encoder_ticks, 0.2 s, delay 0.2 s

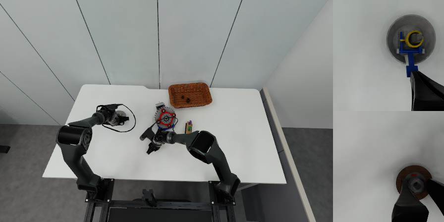R joints 56 124 -73 -14 30 12, 252 46 23, 16 20 -97, 80 -60 1, 37. L joints -7 104 -55 12 27 -29, 365 282 78, 27 5 -96, 19 -98 0, 0. Camera -117 -13 1014, 52 -1 -85, 2 -100 2
2682,3461,1213,1889,2388,2190,37,1966,3236,1426,2180,2352,1713,0

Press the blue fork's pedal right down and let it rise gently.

2682,3461,1213,1889,2388,2190,38,1966,3265,1435,2194,2323,1704,0
